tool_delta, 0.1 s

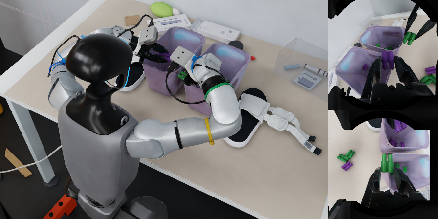R 78 744 817, -25 79 57, 59 -34 73, 29. L 4 725 902, 89 46 2, -11 25 -96, 29. Camera 929, 0 74 68, 100 0 0

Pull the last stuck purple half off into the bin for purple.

R476560512479485530471 L472441538518480485471
